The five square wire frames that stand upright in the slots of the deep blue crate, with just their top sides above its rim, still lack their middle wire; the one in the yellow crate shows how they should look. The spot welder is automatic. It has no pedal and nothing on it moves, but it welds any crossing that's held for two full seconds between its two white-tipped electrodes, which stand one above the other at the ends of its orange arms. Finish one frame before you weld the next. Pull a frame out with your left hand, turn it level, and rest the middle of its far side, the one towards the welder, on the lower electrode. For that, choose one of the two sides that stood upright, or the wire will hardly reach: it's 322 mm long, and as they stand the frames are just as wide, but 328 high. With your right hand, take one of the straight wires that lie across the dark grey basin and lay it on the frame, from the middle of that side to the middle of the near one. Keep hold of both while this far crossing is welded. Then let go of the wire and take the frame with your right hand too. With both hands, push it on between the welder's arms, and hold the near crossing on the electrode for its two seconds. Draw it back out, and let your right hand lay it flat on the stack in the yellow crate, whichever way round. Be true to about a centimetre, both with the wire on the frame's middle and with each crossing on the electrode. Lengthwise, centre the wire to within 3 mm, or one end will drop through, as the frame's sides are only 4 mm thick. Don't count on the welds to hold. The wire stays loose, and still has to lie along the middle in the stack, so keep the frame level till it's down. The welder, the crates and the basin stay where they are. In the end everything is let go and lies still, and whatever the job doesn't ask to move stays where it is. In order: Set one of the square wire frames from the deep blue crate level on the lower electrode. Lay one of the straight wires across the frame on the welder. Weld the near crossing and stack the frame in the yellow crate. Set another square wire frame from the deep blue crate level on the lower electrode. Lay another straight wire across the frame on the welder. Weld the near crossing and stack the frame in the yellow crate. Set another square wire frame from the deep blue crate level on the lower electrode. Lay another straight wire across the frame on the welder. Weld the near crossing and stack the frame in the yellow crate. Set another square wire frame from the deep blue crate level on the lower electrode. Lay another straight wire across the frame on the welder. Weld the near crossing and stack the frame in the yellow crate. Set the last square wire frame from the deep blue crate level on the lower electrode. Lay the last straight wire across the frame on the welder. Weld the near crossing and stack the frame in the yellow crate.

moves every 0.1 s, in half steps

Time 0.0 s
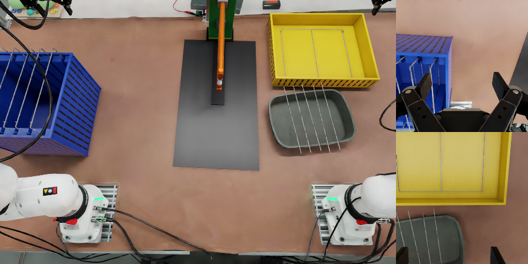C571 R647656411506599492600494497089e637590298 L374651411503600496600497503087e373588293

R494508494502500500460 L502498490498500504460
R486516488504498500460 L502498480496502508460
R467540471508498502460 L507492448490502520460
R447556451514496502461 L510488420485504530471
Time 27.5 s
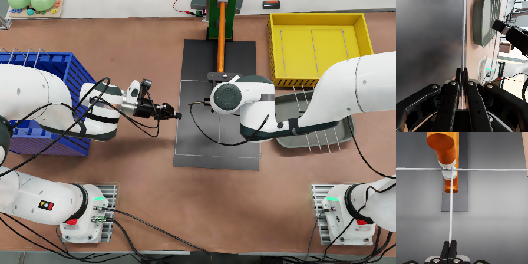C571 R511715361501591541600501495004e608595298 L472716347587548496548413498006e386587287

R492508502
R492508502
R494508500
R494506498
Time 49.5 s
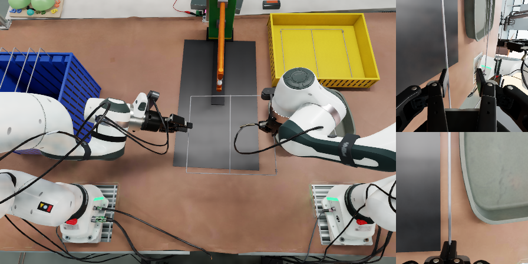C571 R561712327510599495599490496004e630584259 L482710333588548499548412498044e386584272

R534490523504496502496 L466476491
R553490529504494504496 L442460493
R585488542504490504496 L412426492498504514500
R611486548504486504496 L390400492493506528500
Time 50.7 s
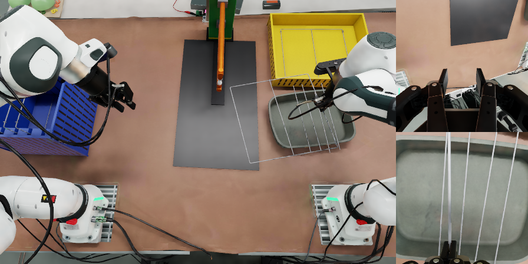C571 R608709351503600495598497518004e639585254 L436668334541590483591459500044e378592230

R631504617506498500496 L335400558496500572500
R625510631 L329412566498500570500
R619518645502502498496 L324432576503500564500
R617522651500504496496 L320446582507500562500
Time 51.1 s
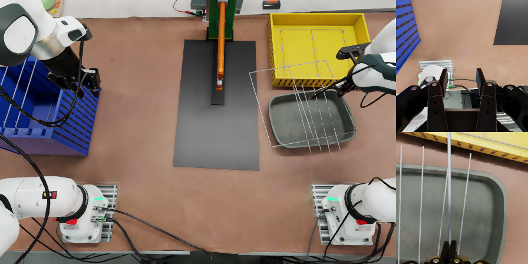C571 R630710369501600498598499518004e639584267 L406654340503599484600496498044e382590233

R613526656500506496496 L318464584511502556500
R609526658500506496496 L314476584513504552500
R603524660500506496496 L312484584517506548500
R594524662500508498496 L310488586521508548500
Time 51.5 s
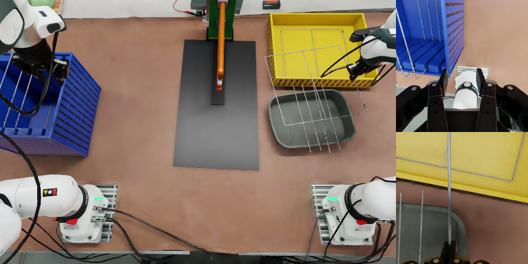C571 R646713387503600497599497516004e638586285 L382651348480597489598519497044e384589237

R584524662500510500496 L322510578521508542500
R578524662500512502496 L334532570519508538500
R572524664500514502496 L363564555513508530500
R568524666500514502496 L385586543509506524500
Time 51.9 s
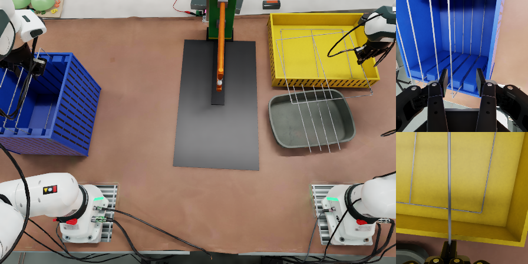C571 R662717411505600498599496510004e639595308 L355657357462593498593538498044e385589238

R564524667500514504496 L413598532508506516500
R560524669500516504496 L431600529506506512500
R554526663500516504496 L447584527506504508500
R549528657500514504496 L457566527506504508500
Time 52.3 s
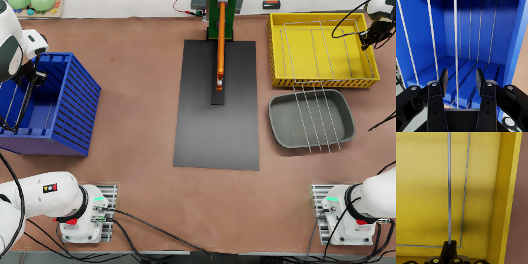C571 R673721432505600496600495503004e642610326 L345673357460592498592540497044e385588240

R535542633502512504496 L467544527506504508500
R524554613502512504496 L473530529506502508500
R508568580504510504496 L481514530506502508500
R497574558504508504496 L485502530506502508500
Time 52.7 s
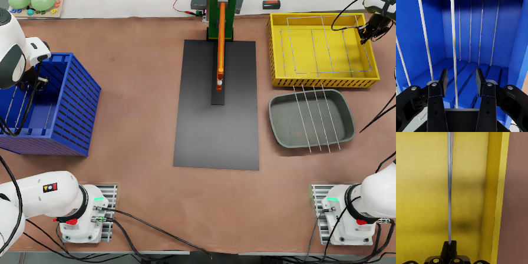C571 R679731444505600495600495501004e645625337 L342679357460592498591540496044e384587242

R489574540504508506496 L487496530506502508500
R485568532504508506496 L489492530508500508500
R483564528506508506496 L489492530508500508500
R485564528508508504496 L489492530508500508500
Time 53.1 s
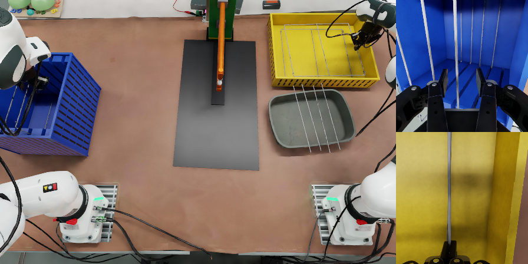C571 R679743445505600494600495501004e646634341 L342678358458591500591542496044e384587242

R485564528508508504496 L491496524504500506500
R485564526508508504496 L496498518
R483550524508508504496 L500498512
R483534526508508504496 L502496510
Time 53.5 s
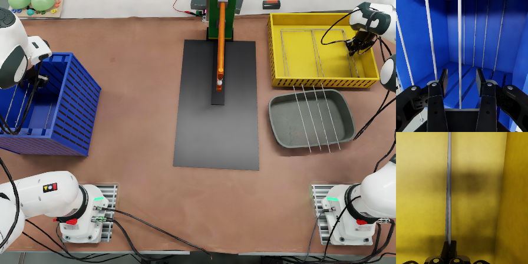C571 R679752445505600494600495501004e647638343 L341679360457590501590543497044e384587243

R483514526508508504496 L502494506
R483500524506508506496 L504494504
R483494524506508506496 L502496500
R484492522506508506496 L502498496
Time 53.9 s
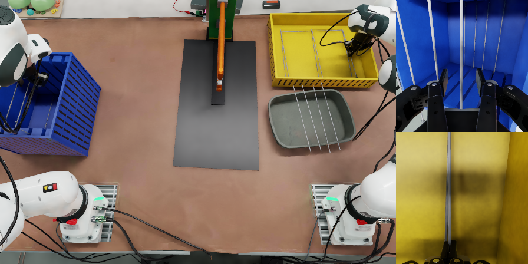C571 R679755446505600495600495501004e647640344 L341678362457590501590543497044e384587245

R484494520506508504496 L502500494
R484494520506508504496 L502500494
R486494516504508504496 L502500494
R490496514504506502496 L502500496
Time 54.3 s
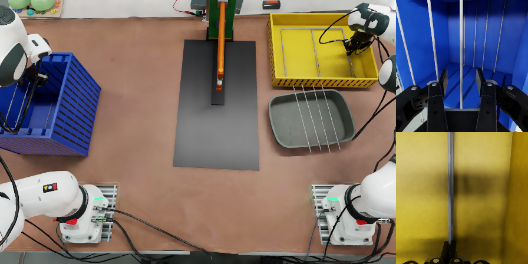C571 R678754448503600496600497498004e647640344 L341678361456590501590544497044e384587245

R496498508 L502498496
L502498498
hold
hold
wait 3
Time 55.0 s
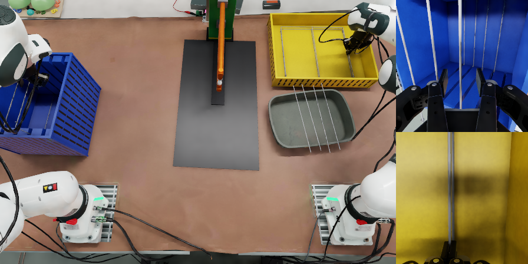C571 R677754449503600497600497497004e647641344 L341678361456590500590544497044e384587244

R500500498500500500514 L500498498502500500460
R500500498500500500514 L500500498502500500460
R500500498500500500514 L500500498502500500460
L500500498500502500469
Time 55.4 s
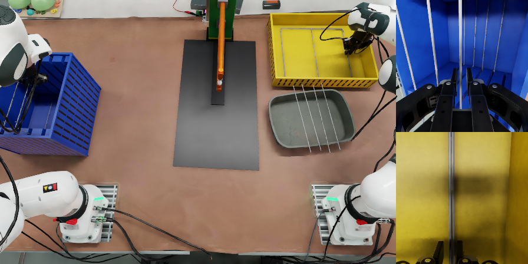C571 R677754449503600497600497497018e647641344 L341678361456590501590544497011e384587244

L500500498500502500484
L500500498500502500493
L500500498500502500493
L500500498500502500493
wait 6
R500490498 L498490496
R500480498 L496480496
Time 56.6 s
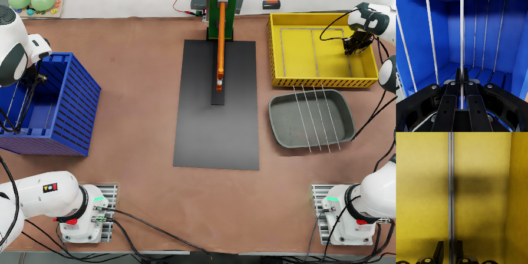C571 R677754449503600497600497497018e647640344 L341678361456590501590544496006e384587244

R500452498 L496454494
R500424496 L496430494
R500390494 L498402496
R500364488 L500384500
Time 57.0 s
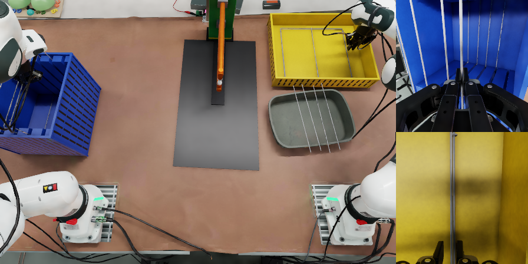C571 R677745451503600499600497496018e647636342 L340670360455589501589545496006e384588241

R500354484 L500374502
R502356480 L502372502500498494493
R493384468496498498512 L502370504500498492493
R485412456496496498512 L504368506500498492493
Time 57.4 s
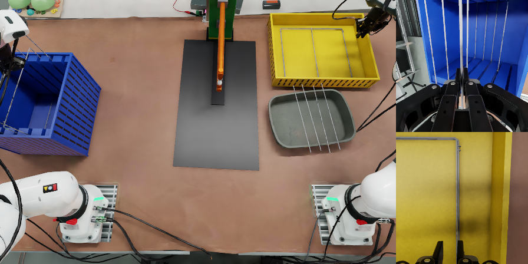C571 R676725451501600500600499496025e647627338 L340650359453588502588547496006e385589238

R462450429496494500511 L506360508500498492493
R436476407496492502500 L508352508498498492493
R405490380500488502500 L508348510498498490493
R383492359502486502500 L508346514498498490493
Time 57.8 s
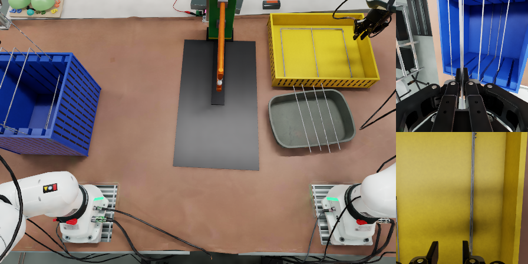C571 R667722442498600500600502498030e644616331 L340627357453588503588547497006e385589238

R367490341504486502500 L508348520496498490493
R362486329504488502500 L505352528494498490493
R360484327506490502500 L507364534494498488493
R362484329506490500500 L511376538494498486493
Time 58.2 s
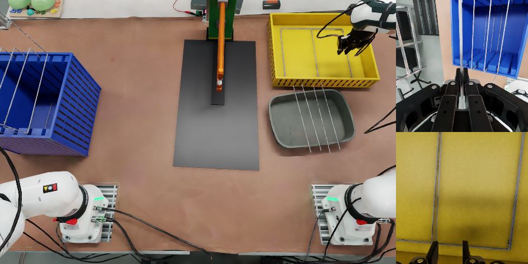C571 R646722422495600503600505504030e637600316 L341604355454588504588547497006e384587242

R362484335506492498500 L531410535494500480493
R363486341508492496500 L551438529497500474493
R365486347508494494500 L586484516499502466493
R367486353508494492500 L610514504501504458493
